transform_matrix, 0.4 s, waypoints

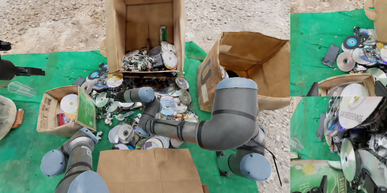R 374 264 122, 17 78 -60, -4 -61 -79, 62. L 372 533 406, 47 -1 -88, 0 -100 2, 88. Camera 58 28 889, 39 2 -92, 2 -100 -1
right matrix: 0.984 -0.038 0.174 0.374 -0.161 -0.609 0.777 0.264 0.076 -0.793 -0.605 0.122; gripper: 0.062
left matrix: 0.884 0.005 0.467 0.372 0.011 -1.000 -0.011 0.533 0.467 0.015 -0.884 0.406; gripper: 0.088

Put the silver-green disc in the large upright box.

right matrix: 0.985 -0.033 0.171 0.382 -0.157 -0.602 0.783 0.320 0.077 -0.798 -0.598 0.081
